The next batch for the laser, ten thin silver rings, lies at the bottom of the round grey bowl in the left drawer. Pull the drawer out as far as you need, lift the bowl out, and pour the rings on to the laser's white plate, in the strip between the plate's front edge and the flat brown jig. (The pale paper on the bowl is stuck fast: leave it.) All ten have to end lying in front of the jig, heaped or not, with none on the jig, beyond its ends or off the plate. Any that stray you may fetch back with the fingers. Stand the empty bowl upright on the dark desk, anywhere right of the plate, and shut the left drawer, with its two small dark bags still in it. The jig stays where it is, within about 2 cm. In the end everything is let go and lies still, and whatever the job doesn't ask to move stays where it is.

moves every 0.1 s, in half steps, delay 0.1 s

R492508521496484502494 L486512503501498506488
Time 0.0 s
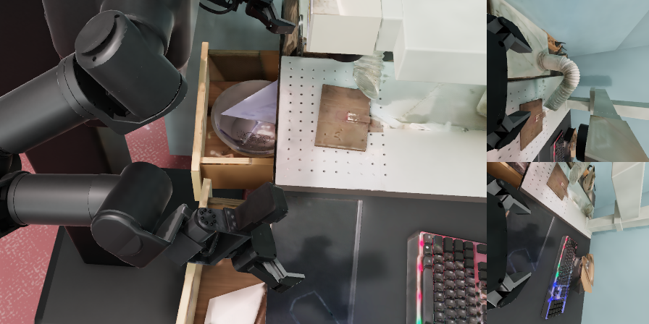C556 R523726358578560517521500402107e400690373 L534728497594529481480501402107e403681518

R483516542494468504494 L472524506501496510488
R468532573491446511482e485424413 L449546510502494518465e491454537
R458540594487432513485e500418388 L431562512502492524471e492444549
R449548607485424515476 L418574507503494530460
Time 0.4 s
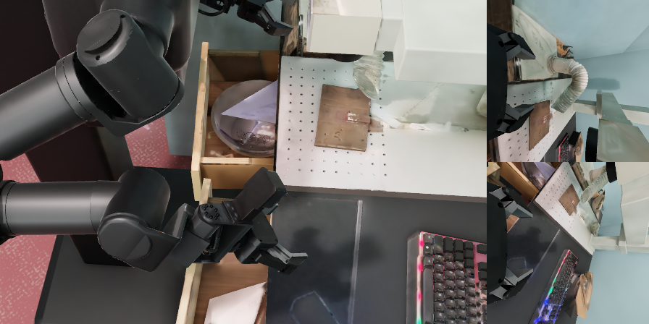C556 R520729369569564534548496412094e399682362 L528734499592537485484501401082e401676521

R449548609485422515483 L415574511503492532467
R449544609485420515476 L411580514503492536460e499454532
R451542609485420513484 L407586514503492540465e506462546
R455542606485420509479 L406592508504496548467
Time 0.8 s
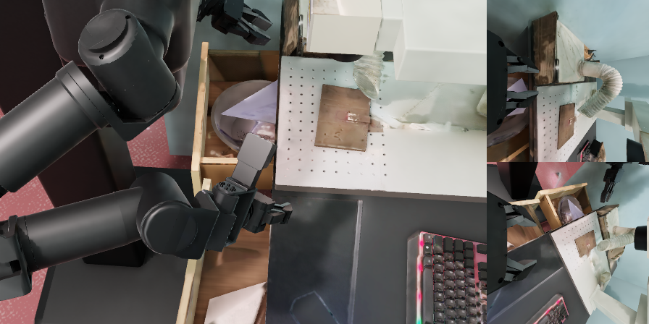C556 R510738391536575556587494452067e412673338 L511750502581558492490500401032e400667526

R457542602485420507486 L406594508504496552480
R466544593484420499485 L420586507505498554486e516522525
R475546582485420491492 L432584506505500558495e526552528
R481550580485416483495e591608534 L460584503504502548500
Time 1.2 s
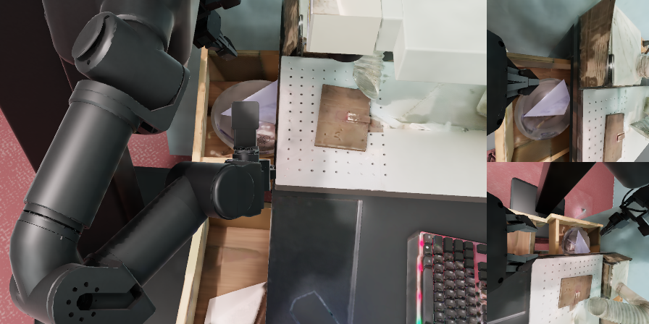C556 R501747410502581558600495503046e443676321 L490770504551586496493500400000e402668530

R486554590488410475500e575624558 L478590504503500536500
R490554591492410473500e574614566 L482582504502500524500
R493550581492420475500 L480566500501500516500
R496548571492426475500 L468536499501498508500
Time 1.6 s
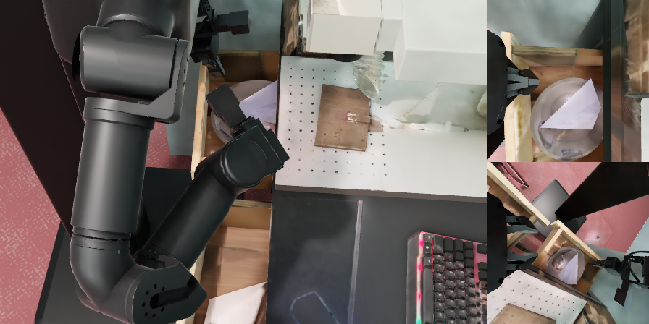C556 R498757425484588546578483560044e458696331 L483787505528596498492501400000e408681531

R492548571494424474500 L460512499e495476514
R496548569492424475500 L442502501e488456521
R496548569492426475500 L424506503499502506500
R496548569492426475500 L416506503499502506500
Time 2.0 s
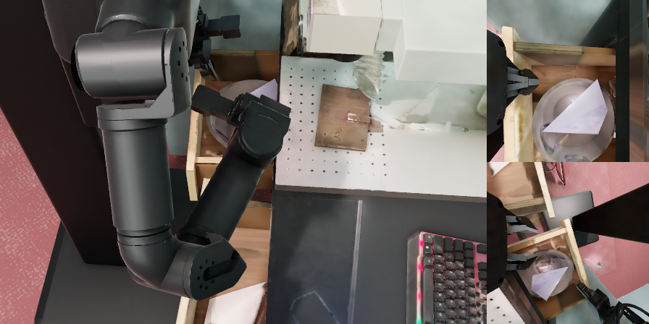C556 R496767439480593530531477592043e473708345 L477789505529596499493501400000e407678532

R494550567492424475500 L418506503
R499564558492428475500 L422504503
R502578548492434477500 L424504503501500506500
R503568530493454485500e538508571 L438504501
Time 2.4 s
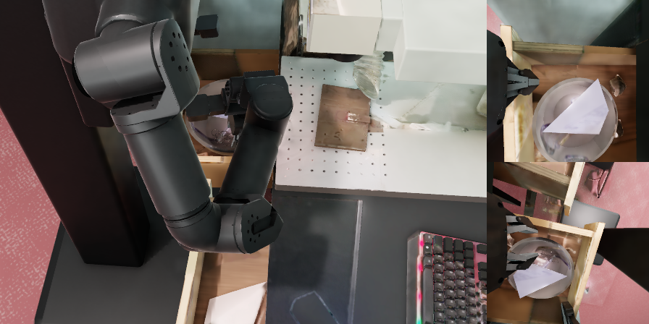C556 R495779452485598516476481595043e488713363 L465790506528596498492500400000e404670533

R504550518495470490500e522504550 L452504500
R503526506498486496500 L472502498
R502508502 L480502498
L488502499
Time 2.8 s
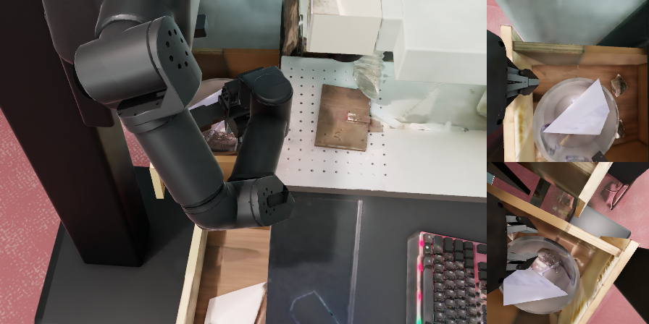C556 R495787456489599511457486589043e493714372 L459790507527596498492501400000e403666533

L490502499
L490502497
L490502497
L492502499
L494502499
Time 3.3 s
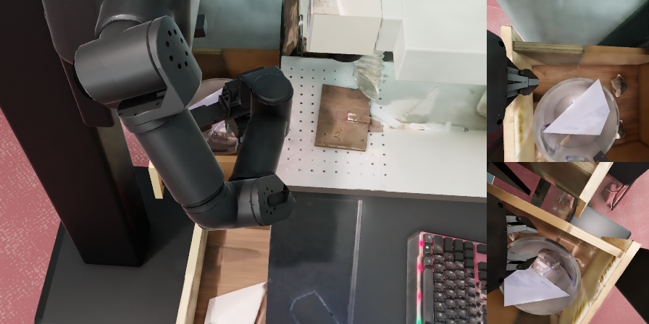C556 R495787456489599511457486589043e493714372 L458790507527596499492501400000e403665533

L494502499
L494502499
L494502499
L496502498
L496502498
L496502498
L496502498
L496502498
L496502498
R502508502503502492500 L498488498500500498500
R504516504507502483500 L498476498
R494526503507502487500 L502446498499500490500
R492534505505502494500 L506422501499500484500
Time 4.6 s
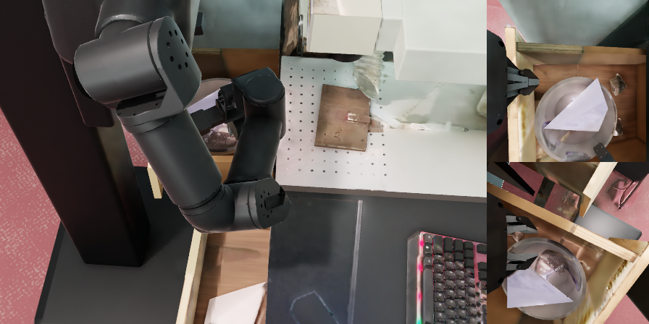C556 R496790456497599514457486589043e491715371 L457786506528596498493500400000e402661533

R494538504 L462436505498502472500
R496536502 L421462511497502462500
R498526504 L386508508497500468500
R498520502 L398536507499498468500
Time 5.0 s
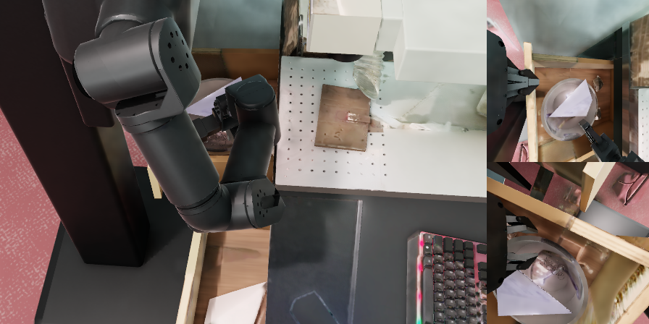C556 R496796457499599515457486589043e490715372 L449776507549587496492500400000e400651531

R498510502500500502460 L448562502500498474500e502598482
R496502500504500502460 L488576501498500482500e516612499
R496500502510500505469 L516560499497502486500
R500500500513500507488 L514540499499500490500
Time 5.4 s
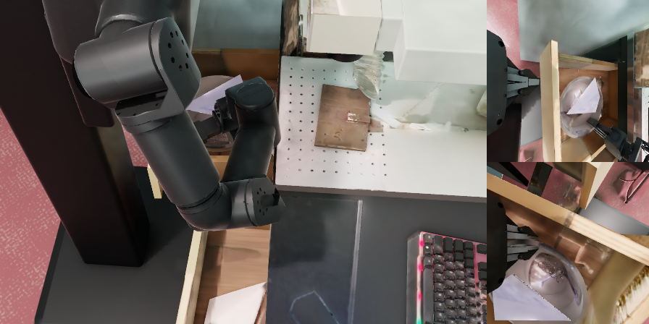C556 R495798458497598518457482589013e490715372 L438787508562579495492500400000e399664526

R504500496513502507489 L512518499499500494500
R504502496513502507490 L510506499e512516521
R504502496506500503490 L510498501e512508523
R504500496 L510498499
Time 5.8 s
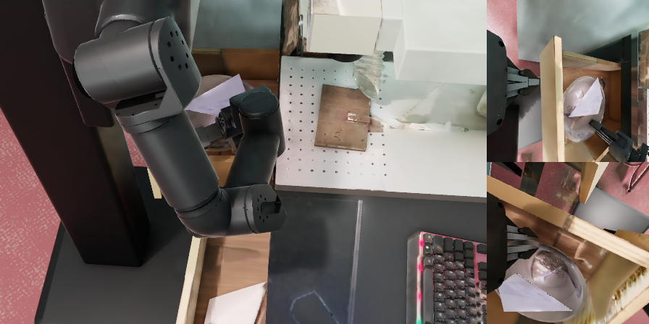C556 R495798459492596527458472586011e490715369 L438791508563577495492500400000e401671526

L510498499
L512498501
L510498501
L506500501
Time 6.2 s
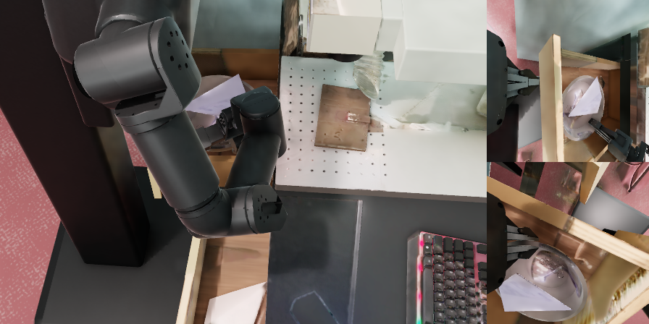C556 R495798459492596528458472586010e490714368 L439791508564577494492499400000e402671527

hold
hold
hold
hold
R500488502506502501491
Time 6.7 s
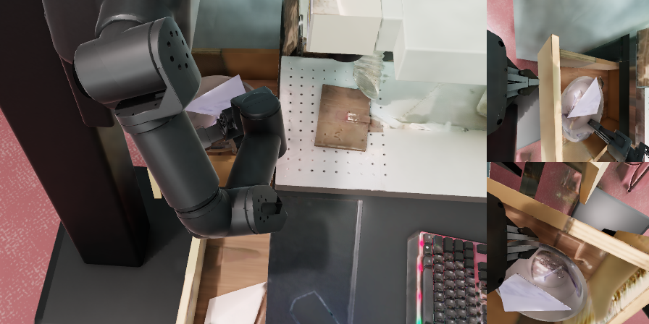C556 R495798458492596528458472586010e490714368 L439791508564577495492500400000e402671527

R499478506512502505491
R495448510525500510491
R495424512535498513491
R504394502537496507492
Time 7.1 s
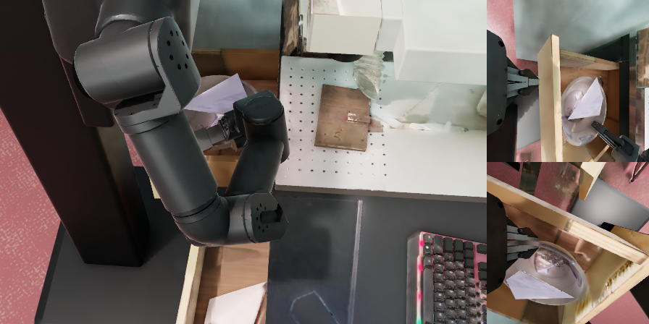C556 R494791459487591539460459582010e490712362 L439791508564577495492500400000e402671527

R509374493536496499491
R523366486543498492492
R534370477547502490492
R553398467543516504492
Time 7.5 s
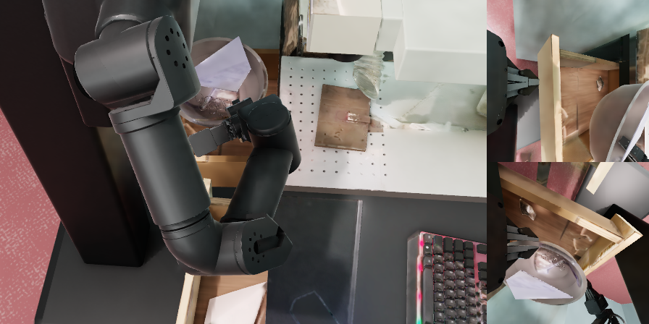C556 R497767457487576563458438566010e488704347 L439791508564577495492500400000e402671527

R566420468540528521492
R570450468529536534492e471478466
R564470470520538542492e476492482
R540472478506534550492
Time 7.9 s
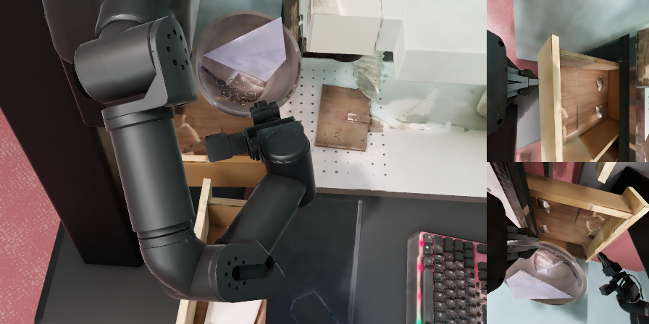C556 R510752451491556582483418554010e483696335 L439791508564577495492500400000e402671527

R521468482492528553492
R499462488484522552492
R491460491478518550492
R484454495478516552492
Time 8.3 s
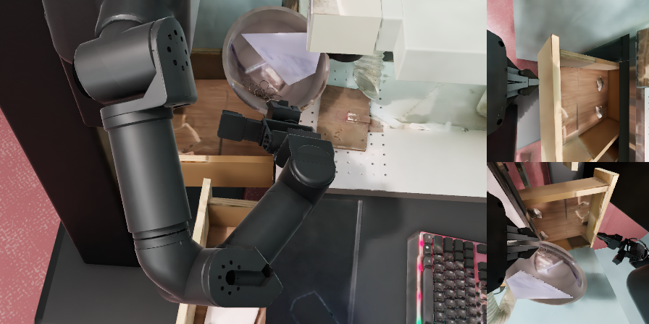C556 R513746446486559580526424560010e482695333 L439791508564577495492500400000e402671527

R484454497478516552492
R482456496476516552492
R482454496478516552492
R486454495480516548492e503506506
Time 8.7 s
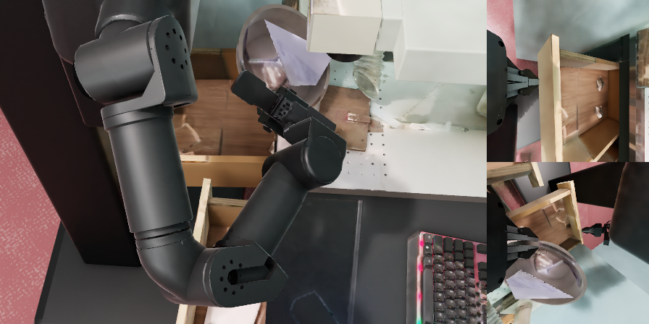C556 R510738445471564571559454566010e483693332 L439791508564577495492500400000e402671527

R488458495478516548492e505510510
R486464503485512537492
R490472503490508525492
R496482502497504512492
